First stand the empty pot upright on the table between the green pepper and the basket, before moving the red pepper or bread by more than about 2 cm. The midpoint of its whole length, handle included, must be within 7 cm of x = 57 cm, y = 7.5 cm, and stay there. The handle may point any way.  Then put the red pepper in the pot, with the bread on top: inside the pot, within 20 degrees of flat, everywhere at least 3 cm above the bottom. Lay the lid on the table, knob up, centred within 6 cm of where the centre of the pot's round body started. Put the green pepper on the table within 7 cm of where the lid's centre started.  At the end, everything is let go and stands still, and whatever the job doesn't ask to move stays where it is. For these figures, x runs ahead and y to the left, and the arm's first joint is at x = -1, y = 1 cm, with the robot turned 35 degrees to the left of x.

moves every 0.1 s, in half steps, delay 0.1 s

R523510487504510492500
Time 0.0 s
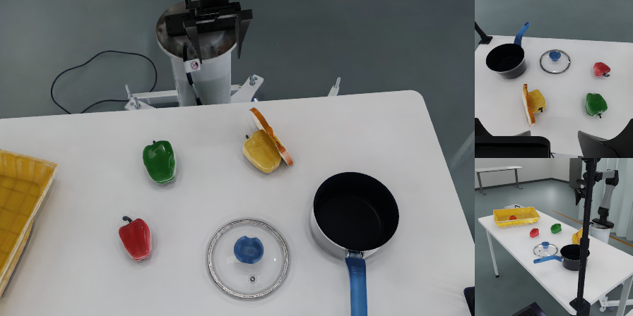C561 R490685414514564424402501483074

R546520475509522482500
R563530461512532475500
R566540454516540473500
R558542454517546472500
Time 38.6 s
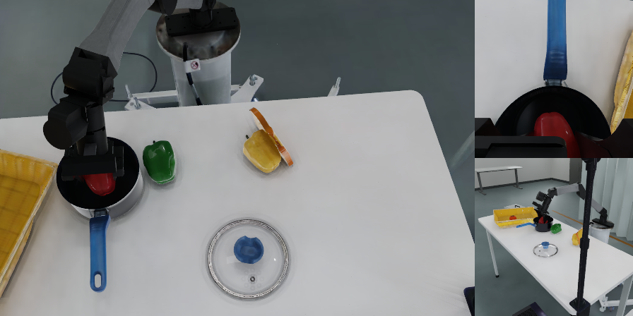C561 R425728368497586449402488485060

R492488467480500506490
R492484469483500507490
R493484476484500506490
R497486481488500503490
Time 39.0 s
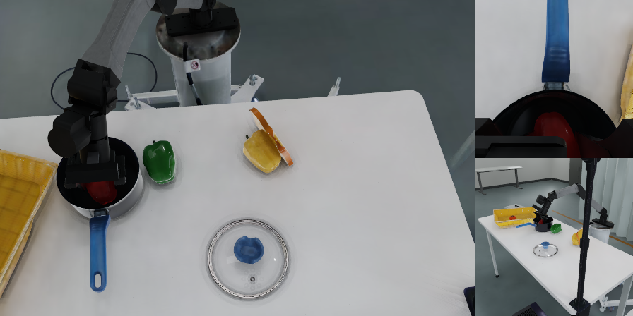C561 R424733366496584446402486485060

R497490485491500504490
R498488487492500503490
R498492487492500503490
R499492488494500502490
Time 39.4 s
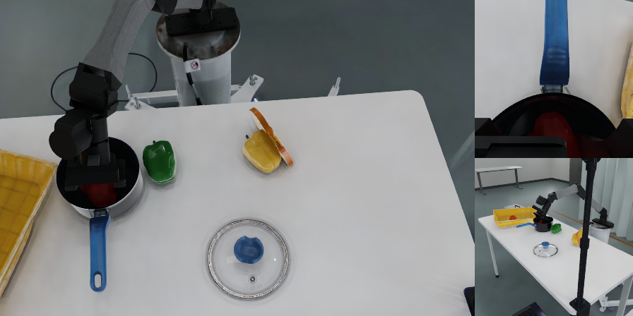C561 R424735364496583444402485485060

R501496490
R502496492
R502498492
R501498494
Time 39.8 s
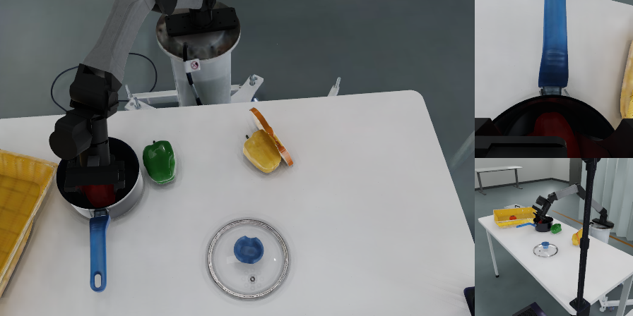C561 R424736364495582443402484485060

R502496496
R502496496
R502496496497500499514
R502494496497500499510
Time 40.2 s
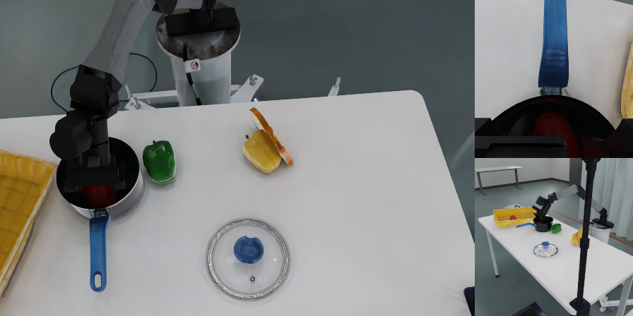C561 R424736364495582443402484486060

R502494496497500499510
R503494498
R503494498
R502494499
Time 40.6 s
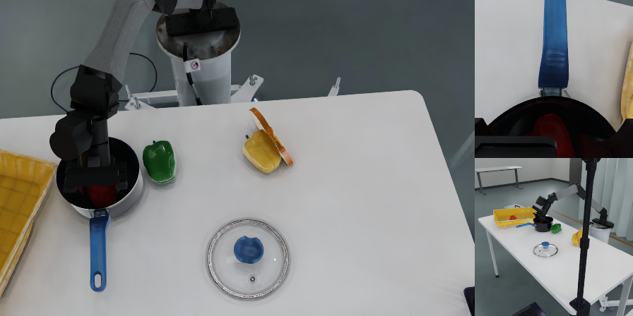C561 R424736363495581442402484485069

R502494499
R502494499
R502494499
R502494499
R500494500
R500494500
R500494500
R500494500
R500496500
hold
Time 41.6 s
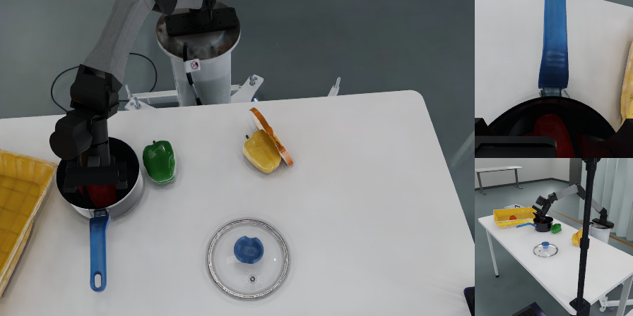C561 R424736363495581442402484485069

hold
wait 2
R506454508
R509406518
R519364526
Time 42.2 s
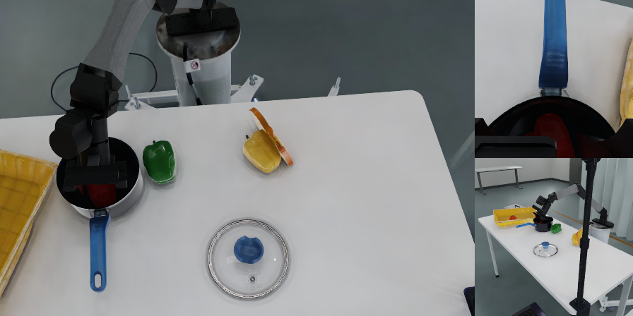C561 R424734364496582442402484486069

R526336528496498498500
R545354542497496492500
R568392558503492486500
R586458568508490480496
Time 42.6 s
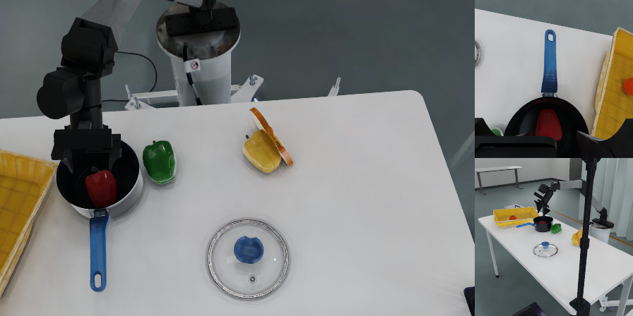C561 R427708366495577436402483486069

R592506566511488476495
R591536565512488475494
R583536548504488478500
R576520536497490481500
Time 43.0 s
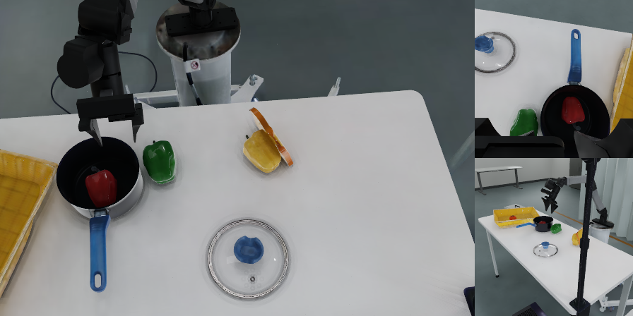C561 R441704378507580440402494480062

R576502528491490482500
R576492524488490482495
R576492524488490482495
R575500527490490481500
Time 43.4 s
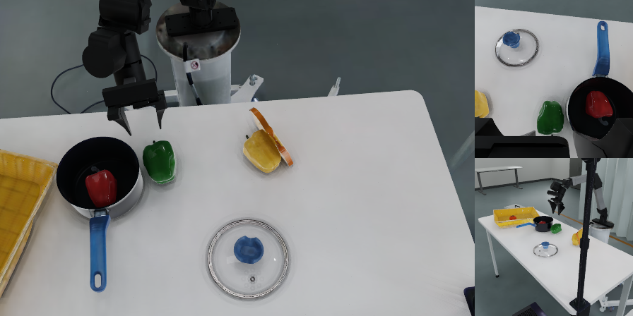C561 R453706386518578440403503475057

R576506528491490479500
R578510530492490481495
R578510530492490481495
R578508530492490481495
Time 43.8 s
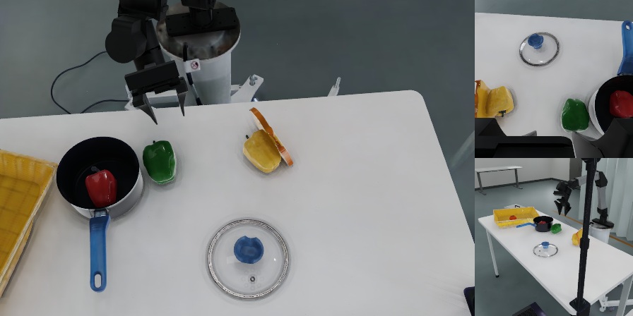C561 R465706394528574439405511470052

R578508530491490479500
R576508531491490479500
R576510531494490480500
R578510530494490480495
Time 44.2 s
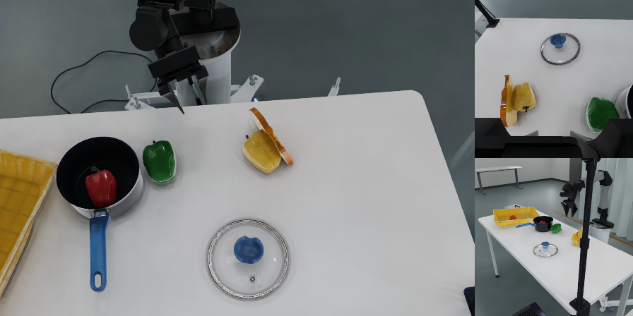C561 R479707402540568438409520463049

R578512530494490480495
R576514531494492480494
R568514527495492482500
R558512519494494484500
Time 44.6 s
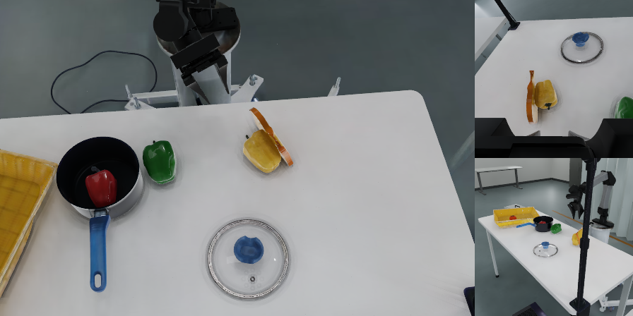C561 R490709409548563439413526458041

R547510512496496486500
R536510507497498488500
R527514504496498491500
R520518501498498494500
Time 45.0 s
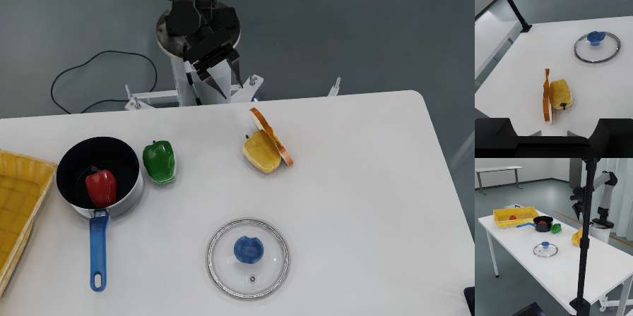C561 R498710412554558439416531455040

R517522501
R516520499499498496500
R514522500
R513520501
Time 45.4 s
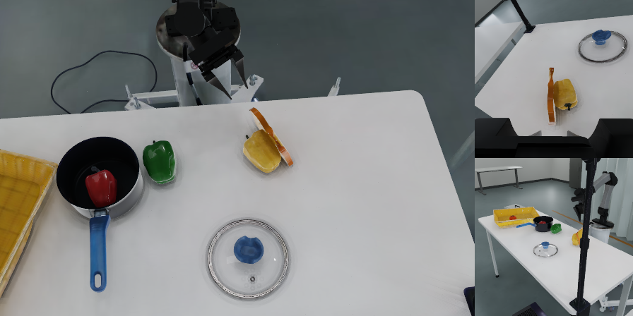C561 R500712413556557439417532454040

R513520501499498496500
R509516499
R505512497
R504510495
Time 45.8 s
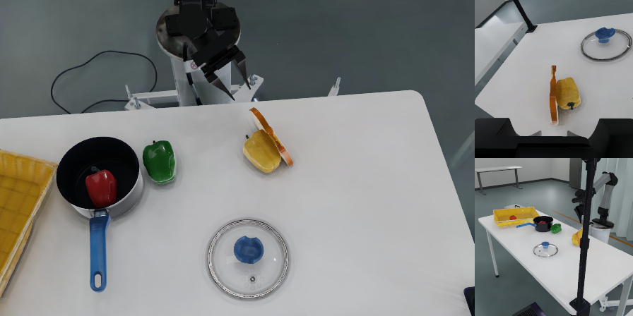C561 R502714414557555440418534453040

R502508496
R503510498
R502510499
R502512499
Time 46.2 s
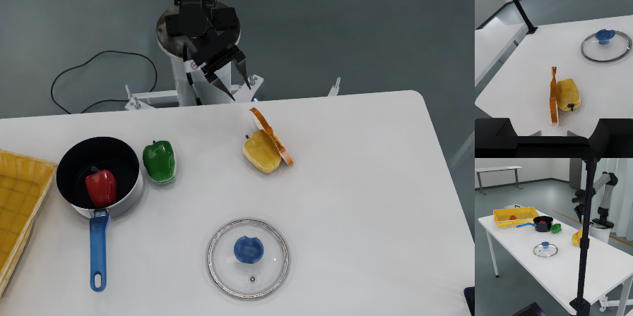C561 R502714414557555439418533453040

R502512499
R500512500
R500510500
R500508500
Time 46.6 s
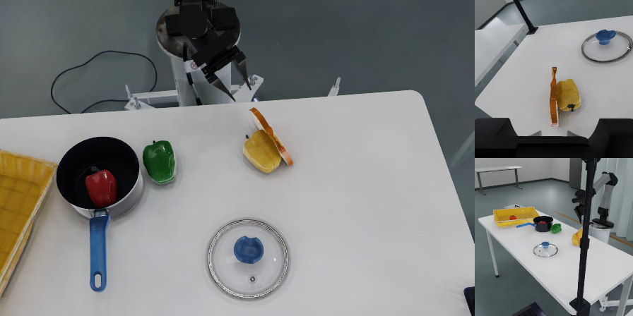C561 R502714414558554439419534453040

R500506500
hold
hold
hold
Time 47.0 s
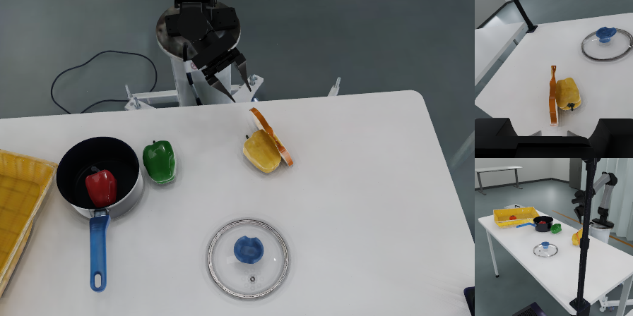C561 R502715414558555440419534453040

hold
R510508493
R519518485
R526526478
R524528472
R511514473497506502500
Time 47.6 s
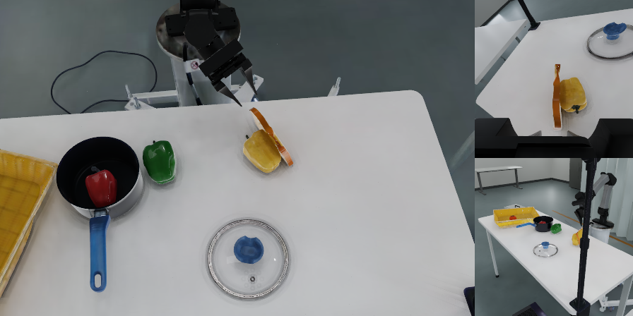C561 R506718413560556442420536451040

R507508471495508503500
R506506470495508503500
R506510470495506503500
R507510471495506503500
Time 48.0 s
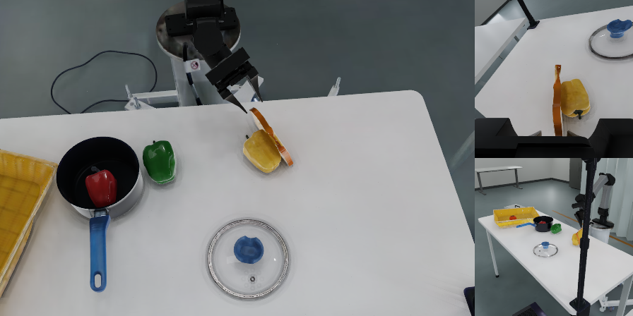C561 R509722410560556442420536452040

R503502472495506503500
R503498472494506502500
R503498472494506502500
R505496471494506502500
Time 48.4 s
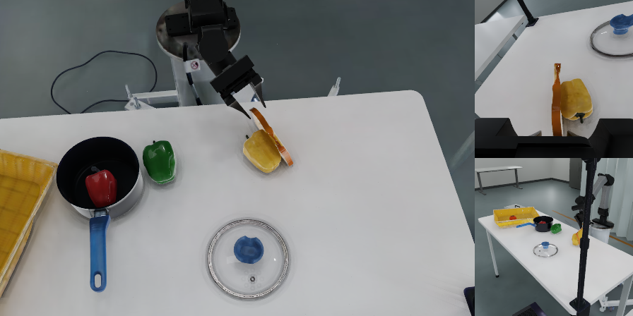C561 R511725409559557443420536452040

R503492472492506503500
R500488474492504503500
R496484476492504503500
R495484477492504503500
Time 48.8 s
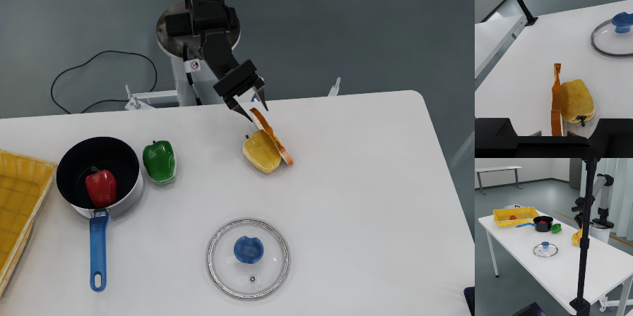C561 R512726408559557443420536453040

R496482479494504502500
R496482479494504502500
R495484482494504502500
R497490488
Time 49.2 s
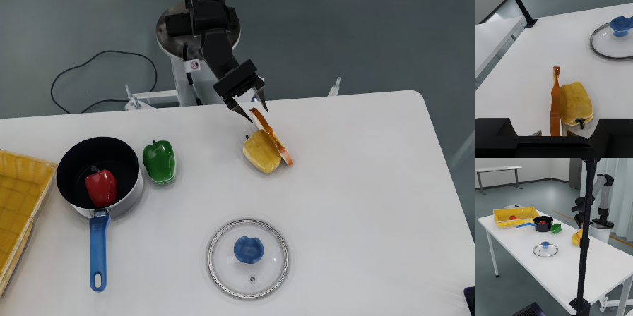C561 R512724406558556441419534452040

R497498495
hold
hold
hold
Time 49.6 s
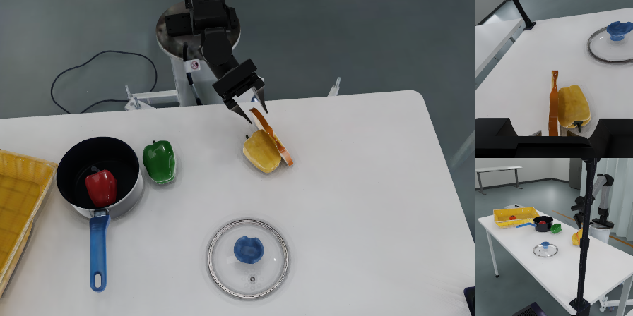C561 R512724405557556440418534453040

R501498502500500500460
R501500502500500500460
R500500500500500500474
R500500500500500500494
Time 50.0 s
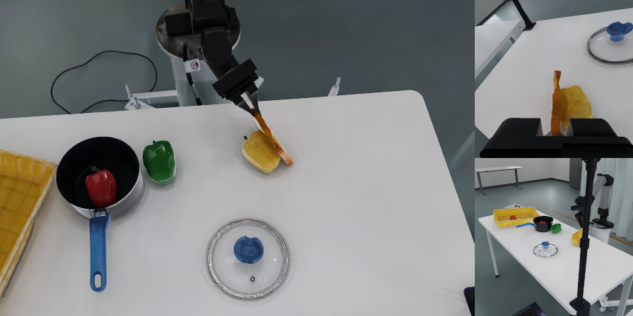C561 R512724405557556440418534453005

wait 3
R500486500
R500474500
R498452501
R499434506
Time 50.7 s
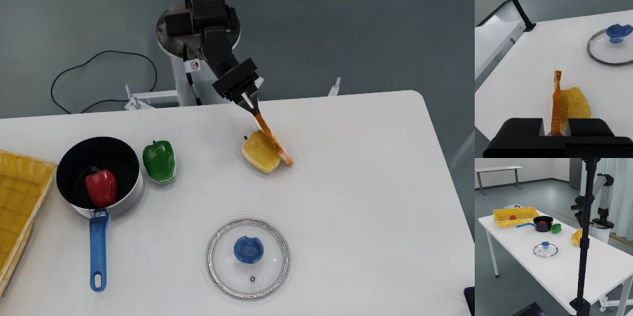C561 R512722404557555440418533453004

R494418509499500503497
R489410512500500507497
R476420514499500513497
R467434515501500519497
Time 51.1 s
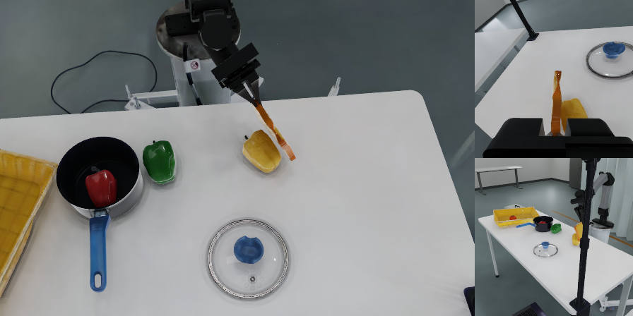C561 R512710402557554438418531452004

R460458519503500522497
R454474518504500524497
R464490522505500518497
R476498521503500512497
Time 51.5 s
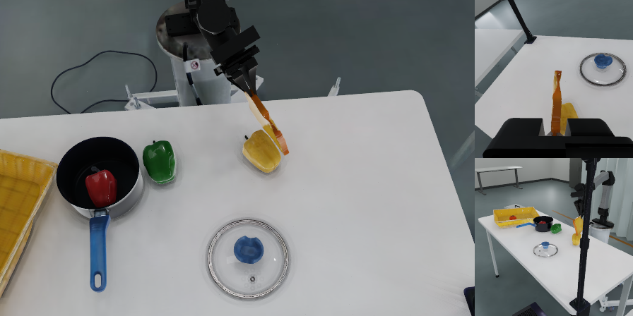C561 R508701401552557436416524452004

R484500520503498508497
R489496517
R490494514
R492492513
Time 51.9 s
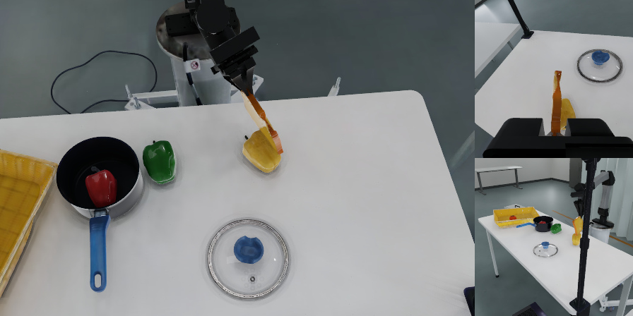C561 R506702402550560438415522452004

R492492510
R494494506
R498500504
R499504503
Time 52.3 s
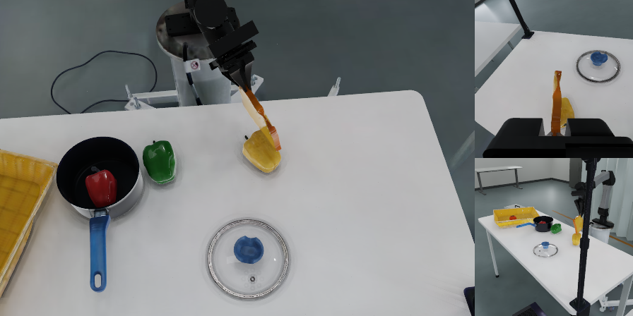C561 R505700403550560437415520451004

R501504502
hold
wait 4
R474492493496502515497
R449482488491502530497
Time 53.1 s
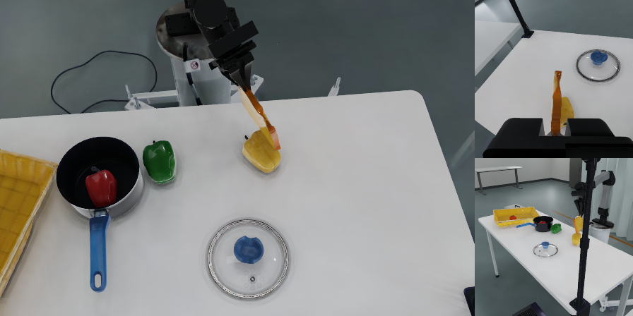C561 R505701404550560437415520451004

R424472483487502542497
R411464478483502550497
R406468478483502554497
R405476484484502556497
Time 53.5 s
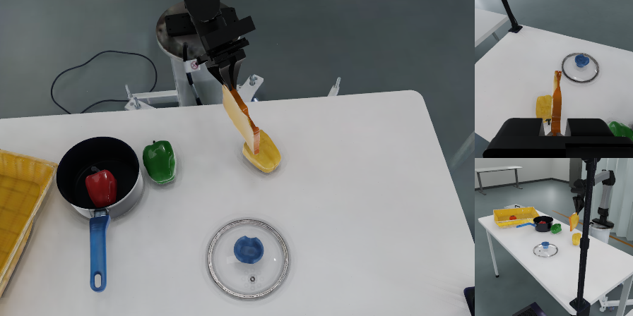C561 R495697401538564433412501452004

R405480484485502558497
R402480483485502558497
R401478481484502559497
R401476477481500558497
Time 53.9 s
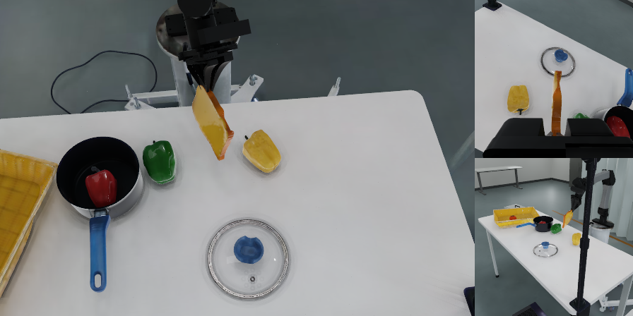C561 R481696398520567429415475453004

R402480476478500558497
R403486473477500559497
R406500474478500558497
R406506471478500558497
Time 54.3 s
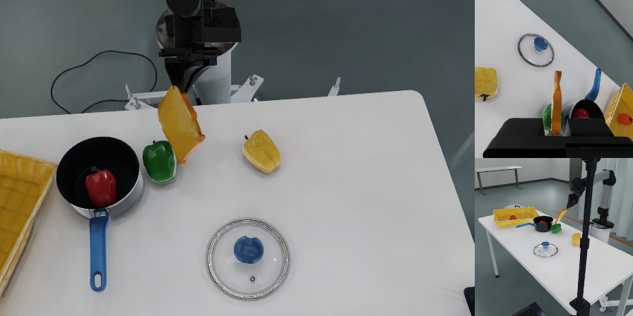C561 R467695396502565424426450455004

R404506468477500559497
R405500465474500558497
R406496464472500559497
R409494460469500559497
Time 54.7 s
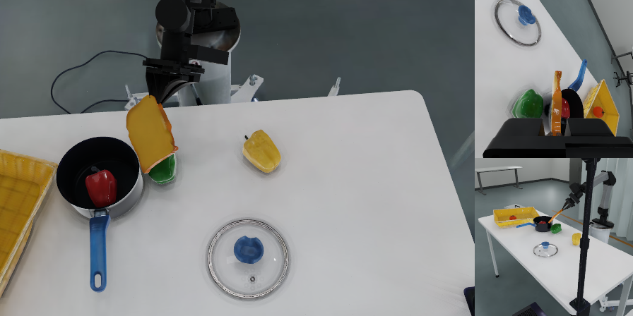C561 R453700394486559421442430458004

R414500461471500558497
R422506463474500551497
R435508467478500546497
R458494473481498532497
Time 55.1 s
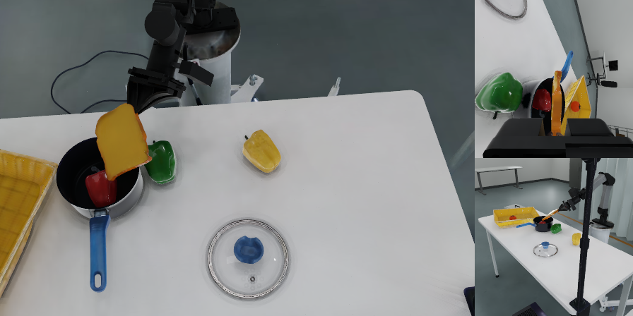C561 R440704391473547416461415465004

R466488474482498527497
R470488477482498524497
R471500481486500522497
R473514489492500517497
